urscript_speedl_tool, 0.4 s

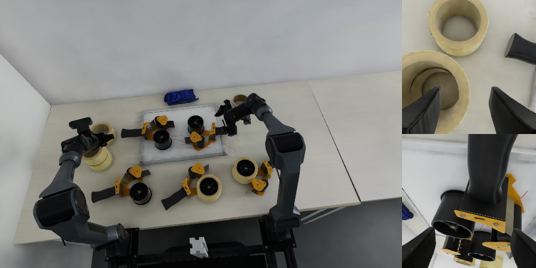R 63 886 563, -59 80 11, 8 19 -98, 73. L -449 844 451, -15 88 46, 95 0 30, 46. Camera 1001, -2 87 50, 100 2 0

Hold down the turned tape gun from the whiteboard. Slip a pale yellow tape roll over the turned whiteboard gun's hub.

speedl(in_tool([0.039, 0.009, 0.028, 0.00, 0.00, 0.00]), a=5) # right
rq_move(66) # right
speedl(in_tool([0.000, 0.000, 0.000, 0.00, 0.00, 0.00]), a=5) # left
rq_move(137) # left
